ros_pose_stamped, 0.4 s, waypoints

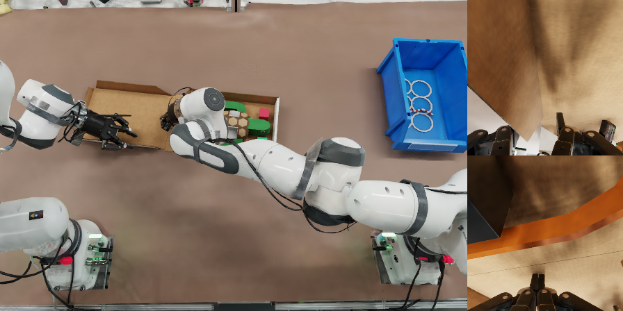R 442 284 19, 24 59 -77, -93 38 0, 1. L 343 381 40, -14 -72 -68, 99 -11 -9, 41. Camera -96 21 1036, 36 0 -93, -1 -100 0
right_pose: {position: {x: 0.4421, y: 0.2837, z: 0.0186}, orientation: {x: -0.523, y: 0.781, z: 0.191, w: 0.283}}
right_gripper: {position: 0.0007}
left_pose: {position: {x: 0.3429, y: 0.3812, z: 0.0401}, orientation: {x: 0.670, y: 0.624, z: -0.325, w: 0.237}}
left_gripper: {position: 0.0414}

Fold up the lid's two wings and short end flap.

right_pose: {position: {x: 0.4388, y: 0.2773, z: 0.0061}, orientation: {x: -0.529, y: 0.784, z: 0.182, w: 0.268}}
right_gripper: {position: 0.0002}
left_pose: {position: {x: 0.3589, y: 0.3811, z: 0.0421}, orientation: {x: 0.656, y: 0.637, z: -0.356, w: 0.192}}
left_gripper: {position: 0.0275}
